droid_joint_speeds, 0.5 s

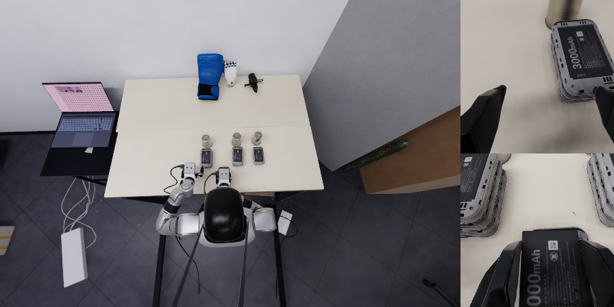R joints -17 -3 53 -18 42 28 -71, 263 14 34, 84 4 -53, 0 -100 -8, 48. L joints -6 44 -4 -40 -72 53 42, 286 160 76, 81 -11 -58, -14 -99 0, 73. Camera 0 -15 1006, 35 -2 -94, -6 -100 0

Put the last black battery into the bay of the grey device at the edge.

[0.08, -0.07, 0.03, -0.05, -0.04, -0.05, 0.03, 0.55, 0.00, 0.00, 0.00, 0.00, 0.00, 0.00, 0.00, 0.11]
